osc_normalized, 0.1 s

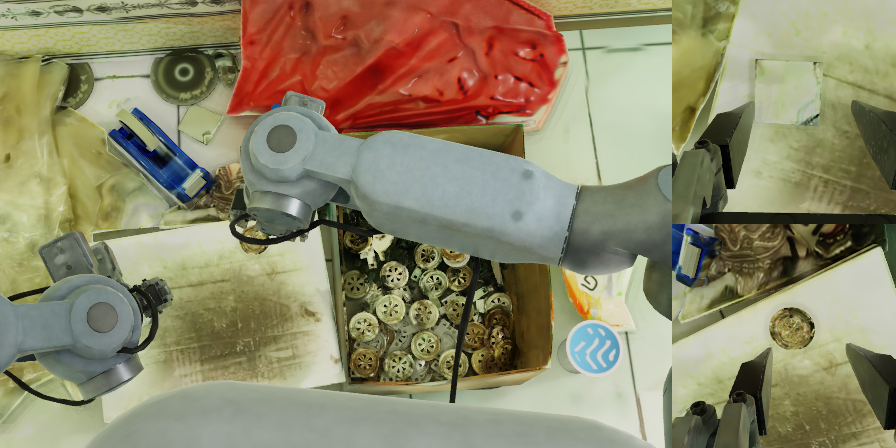R 340 123 155, 0 16 -99, -14 -98 -16, 49. L 232 273 138, 20 10 -97, 55 -83 2, 59. Camera 98 13 1178, 24 2 -97, 10 -100 0

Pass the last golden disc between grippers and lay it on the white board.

[0.010, -0.059, 0.008, -0.007, -0.004, 0.029, 0.03, 0.022, -0.019, 0.012, -0.036, 0.003, 0.029, -0.18]
